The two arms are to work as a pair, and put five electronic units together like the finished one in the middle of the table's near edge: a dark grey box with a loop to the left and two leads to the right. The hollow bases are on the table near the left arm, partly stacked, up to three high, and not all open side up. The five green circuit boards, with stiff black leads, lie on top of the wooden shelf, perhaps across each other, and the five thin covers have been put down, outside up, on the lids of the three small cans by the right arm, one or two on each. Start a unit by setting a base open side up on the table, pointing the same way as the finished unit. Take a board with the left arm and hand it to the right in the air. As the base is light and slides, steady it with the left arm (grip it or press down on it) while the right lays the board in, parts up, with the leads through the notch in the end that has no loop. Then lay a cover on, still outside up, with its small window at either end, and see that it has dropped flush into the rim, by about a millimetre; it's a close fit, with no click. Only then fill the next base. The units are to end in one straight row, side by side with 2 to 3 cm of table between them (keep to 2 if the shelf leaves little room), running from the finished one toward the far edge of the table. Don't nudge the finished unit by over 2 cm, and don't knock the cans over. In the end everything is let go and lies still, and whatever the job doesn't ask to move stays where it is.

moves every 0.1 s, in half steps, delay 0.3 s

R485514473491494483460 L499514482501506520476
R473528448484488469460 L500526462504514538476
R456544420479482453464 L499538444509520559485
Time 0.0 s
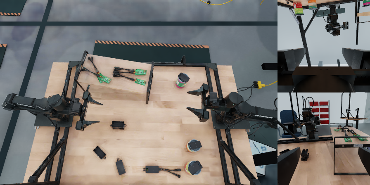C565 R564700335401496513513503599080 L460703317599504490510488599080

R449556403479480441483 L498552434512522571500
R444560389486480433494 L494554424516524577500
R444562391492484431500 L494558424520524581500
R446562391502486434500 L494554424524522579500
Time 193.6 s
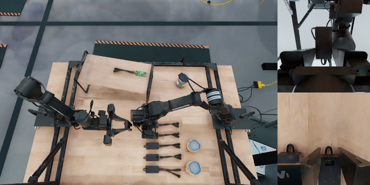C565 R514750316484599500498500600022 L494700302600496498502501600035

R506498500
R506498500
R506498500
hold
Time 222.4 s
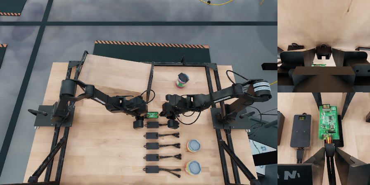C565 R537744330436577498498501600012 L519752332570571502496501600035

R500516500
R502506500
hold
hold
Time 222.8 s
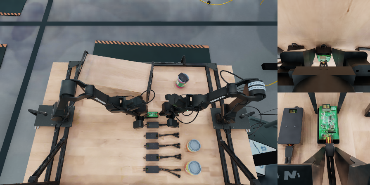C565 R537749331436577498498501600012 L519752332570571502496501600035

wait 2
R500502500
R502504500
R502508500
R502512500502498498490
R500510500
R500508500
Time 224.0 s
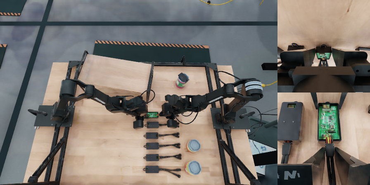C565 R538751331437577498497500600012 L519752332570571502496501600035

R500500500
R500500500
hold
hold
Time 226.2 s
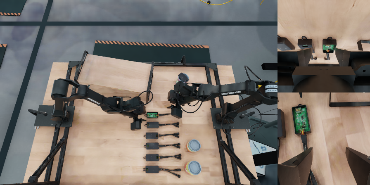C565 R549736346448585508522504598044 L515746325570571502497500600049

R570460606488554471500 L404430493500504500500
R563476596487548477500 L396448502
R556490581487540479500 L394466504500504500500
R539498558489528485500 L406486505
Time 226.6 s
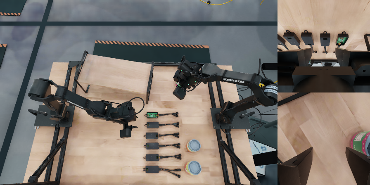C565 R561727365469594515553504585044 L504734315570571501498500600049

R528498542493522490500 L418496506500504502500
R513500519496510496500 L442500505
R504500506 L458502502
L480500501
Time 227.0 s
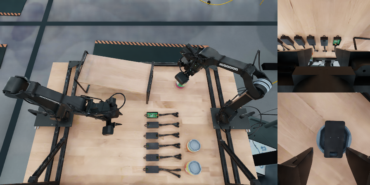C565 R572724382488598513576500565044 L481726316570571500500500600049

L494500500
hold
hold
hold
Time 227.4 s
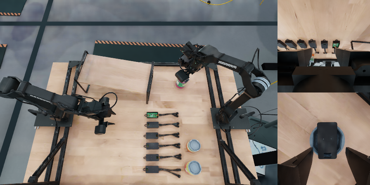C565 R573724384490599513579500562044 L474726317570571499501501600049

R498514500
R498530500502498500500
R500536498
R500530500
R500524500
R500524500
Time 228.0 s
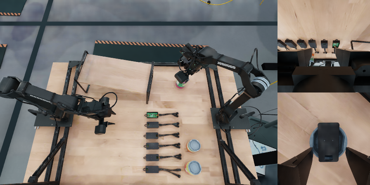C565 R573727384490599513578500563044 L474726317570571499501501600049

R500514500
R502506498
hold
hold
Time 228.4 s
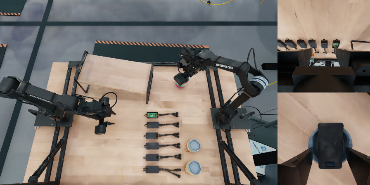C565 R573732384490599513578500563044 L474726317570571499501501600049

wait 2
R500500500500500500460
R502500500500500500460
R500500500500500500467
R500500502500500500467
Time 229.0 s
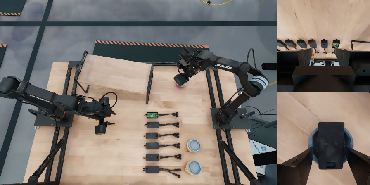C565 R573732383490599513578500563039 L474726317570571499501501600049

R500498500500500500467
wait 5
R496478494500496500490
R491456485500494500490
R469464448500482502490
R449486411500470500490
R436500390500462500490
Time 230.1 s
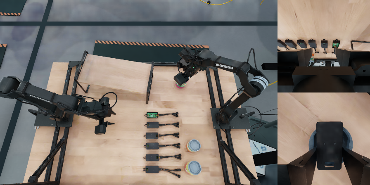C565 R573729383490599513577500564034 L474726317570571499501501600049

R434502388500462500490
R432510390500460500490
R427516396500456500490
R419530406500452500490
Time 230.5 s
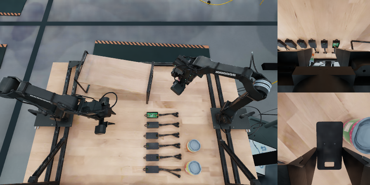C565 R564726368488599511564500577034 L474726317570571499501501600049

R415538413500448500490
R414550429500448500490
R413556441500448500490
R430552460500460502490
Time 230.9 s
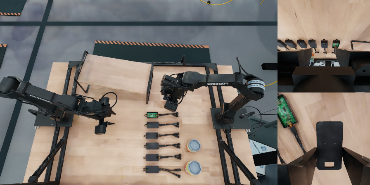C565 R548731345485599506534499594034 L474726317570571499501501600049

R448544469500468502490
R471538484500484500490
R484536495500494500490
R494522498
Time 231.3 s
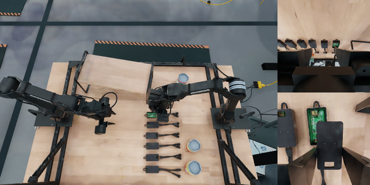C565 R533741335484599501502500600034 L474726317570571499501501600049

R500510500
hold
hold
R494504492
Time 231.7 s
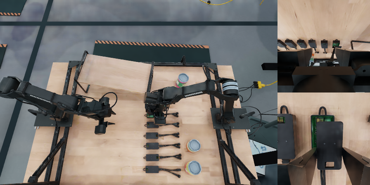C565 R530747334484599500497500600034 L474726317570571499501501600049

R487508485
R487510485
R490510491
R494508496
R496508498
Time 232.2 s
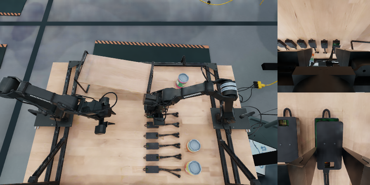C565 R529748332484599500497500600034 L474726317570571499501501600049

R498504500
hold
hold
hold
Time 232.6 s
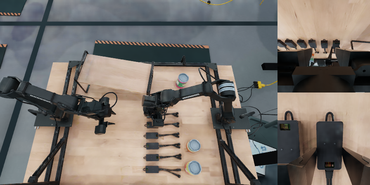C565 R528749331484599499497500600034 L474726317570571499501501600049

R500502500500500500514
R500500500500500500511
R500500500500500500510
hold
hold
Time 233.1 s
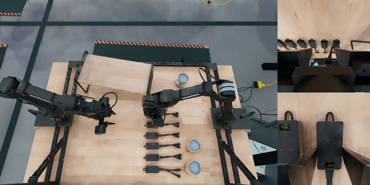C565 R528750331484599499497500600039 L474726317570571499501501600049

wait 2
R502502500
R498508502
R496516502
R494512504
R498504500
